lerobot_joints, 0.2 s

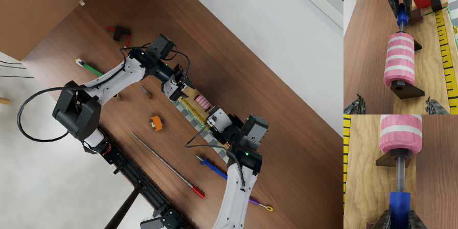R joints 20 110 86 -38 -27 -66, 406 -12 145, 22 58 -78, 97 -3 26, 13. L joints 5 104 72 -35 63 100, 393 137 170, 25 -87 -42, -87 -1 -49, 44. Camera 236 56 911, 7 8 -99, 72 -69 -1
{"right_j1.pos": 20.1, "right_j2.pos": 110.1, "right_j3.pos": 86.1, "right_j4.pos": -38.0, "right_j5.pos": -27.4, "right_j6.pos": -65.7, "right_grip.pos": 14, "left_j1.pos": 5.0, "left_j2.pos": 104.5, "left_j3.pos": 71.7, "left_j4.pos": -35.2, "left_j5.pos": 63.4, "left_j6.pos": 99.5, "left_grip.pos": 48}

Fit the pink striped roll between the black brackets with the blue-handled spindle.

{"right_j1.pos": 20.6, "right_j2.pos": 110.3, "right_j3.pos": 86.3, "right_j4.pos": -37.7, "right_j5.pos": -27.5, "right_j6.pos": -65.0, "right_grip.pos": 0, "left_j1.pos": 5.0, "left_j2.pos": 104.5, "left_j3.pos": 71.7, "left_j4.pos": -35.2, "left_j5.pos": 63.4, "left_j6.pos": 99.5, "left_grip.pos": 49}
